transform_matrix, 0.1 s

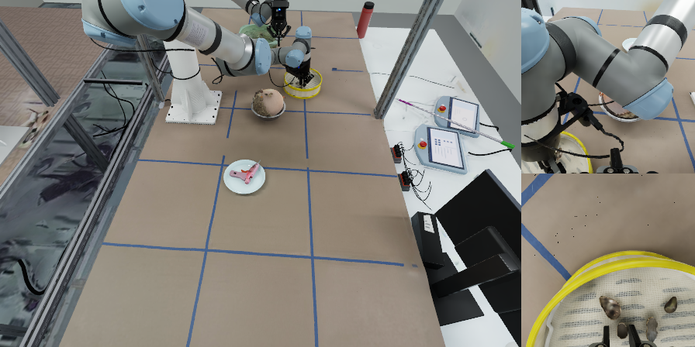R 587 182 46, 12 14 -98, -76 65 0, 25. L 436 216 259, 5 -71 -71, -100 -7 0, 0. Camera 422 -1139 995, -3 58 -82, 100 6 0
right matrix: -0.644 -0.756 0.120 0.587 -0.743 0.655 0.138 0.182 -0.183 0.000 -0.983 0.046; gripper: 0.025
left matrix: 0.051 -0.997 0.055 0.436 -0.704 -0.075 -0.706 0.216 0.708 -0.003 -0.706 0.259; gripper: 0.000

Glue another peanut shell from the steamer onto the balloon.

right matrix: -0.642 -0.757 0.121 0.585 -0.743 0.654 0.142 0.186 -0.187 0.001 -0.982 0.045
